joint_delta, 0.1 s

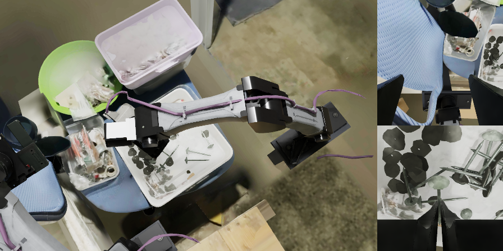R joints 62 133 113 -64 6 42, 206 91 55, 13 5 -99, 33 -94 0, 3. L joints 11 86 110 -87 5 10, 277 354 316, 46 -1 -89, 0 -100 1, 87. Camera 15 117 1022, 20 -13 -97, -56 -83 0

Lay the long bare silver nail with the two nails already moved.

R505492510491506506497
